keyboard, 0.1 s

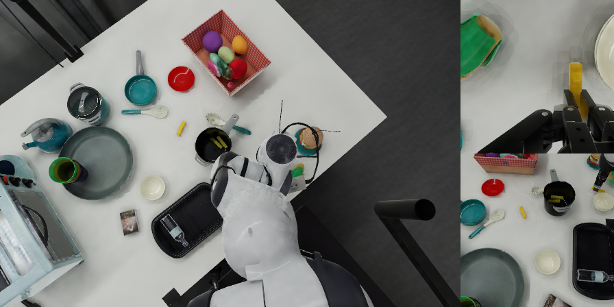R 113 988 131, 1 100 0, -97 1 -25, 11. Camera 1021, 0 98 18, 100 0 0

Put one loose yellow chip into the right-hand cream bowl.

> a1 r13 s2 e1 x11
